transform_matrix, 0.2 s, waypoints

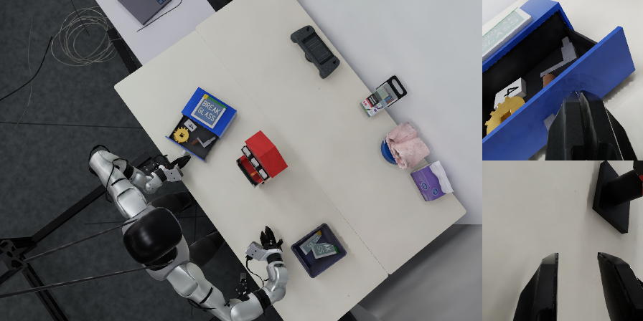R 275 -178 93, 29 77 -58, 73 22 65, 24. L 209 198 50, 96 0 -27, -13 -87 -47, 0. Camera 229 -99 1504, 9 12 -99, 80 -60 0
right matrix: -0.627 0.725 0.286 0.275 0.604 0.220 0.766 -0.178 0.493 0.653 -0.576 0.093; gripper: 0.024
left matrix: 0.236 -0.130 0.963 0.209 -0.492 -0.871 0.003 0.198 0.838 -0.474 -0.270 0.050; gripper: 0.000

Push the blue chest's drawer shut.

right matrix: -0.627 0.725 0.285 0.275 0.604 0.221 0.766 -0.178 0.492 0.652 -0.577 0.093
left matrix: 0.242 -0.129 0.962 0.208 -0.497 -0.867 0.009 0.201 0.833 -0.481 -0.274 0.049
